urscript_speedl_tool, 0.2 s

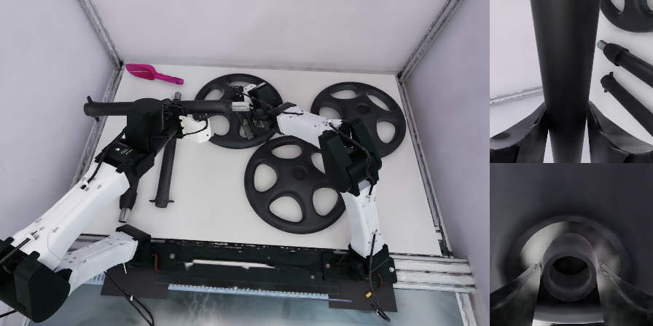R 32 803 554, -33 77 54, 85 -1 53, 57. L -197 584 466, 26 42 87, 5 90 -44, 37. Camera 825, 0 89 46, 100 0 0

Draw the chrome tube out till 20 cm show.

speedl(in_tool([0.050, 0.007, -0.069, -0.02, -0.05, 0.04]), a=5) # right
rq_move(91) # right
speedl(in_tool([0.000, 0.000, 0.000, 0.00, 0.00, 0.00]), a=5) # left
rq_move(255) # left
